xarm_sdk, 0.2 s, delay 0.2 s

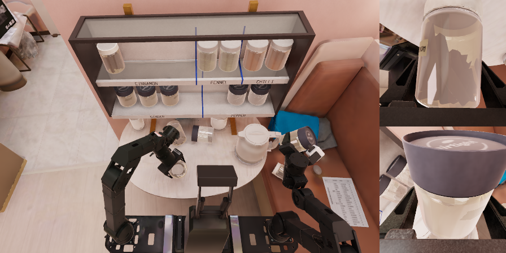R 270 -376 542, 91 -37 -19, -40 -68 -62, 84. L 228 94 401, -9 -34 -94, 72 -67 17, 80. Camera -173 23 1320, 57 1 -82, -1 -100 -3
right.set_servo_cartesian([270.3, -376.1, 541.5, -106.8, -49.9, -99.3])
right.set_gripper_position(717)
left.set_servo_cartesian([227.6, 94.2, 401.5, 169.6, 17.6, 43.9])
left.set_gripper_position(683)

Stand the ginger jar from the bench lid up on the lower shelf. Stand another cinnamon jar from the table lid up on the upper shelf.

right.set_servo_cartesian([289.3, -341.8, 562.7, -101.5, -53.9, -97.1])
right.set_gripper_position(365)
left.set_servo_cartesian([236.5, 121.9, 397.3, 168.1, 6.5, 40.0])
left.set_gripper_position(339)
